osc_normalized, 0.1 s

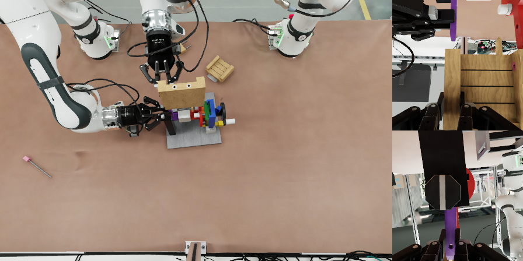R 496 -88 239, -12 99 0, -99 -12 10, 16. L 495 -77 373, 90 9 -42, -10 99 -1, 24. Camera 827 30 932, -34 -2 -94, 0 100 -2

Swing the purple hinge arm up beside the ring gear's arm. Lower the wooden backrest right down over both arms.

[-0.003, -0.001, 0.000, 0.008, -0.010, 0.000, 1.00, -0.009, -0.002, 0.003, 0.004, -0.009, 0.000, 0.99]
